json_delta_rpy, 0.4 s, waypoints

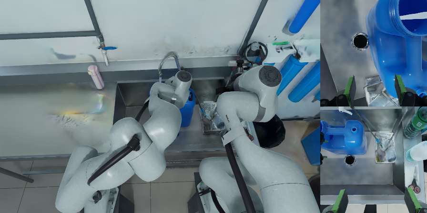R 345 -353 397, 47 1 -88, 2 -100 0, 88. L 480 -117 111, 19 9 -98, 97 -14 18, 66. Camera -184 -32 1149, 53 0 -85, -3 -100 -2

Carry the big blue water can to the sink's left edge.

{"left": {"position": {"x": 119.4, "y": -7.1, "z": -73.3}, "rotation": {"roll": -0.8, "pitch": -0.2, "yaw": 5.3}, "grip": 0.74}}
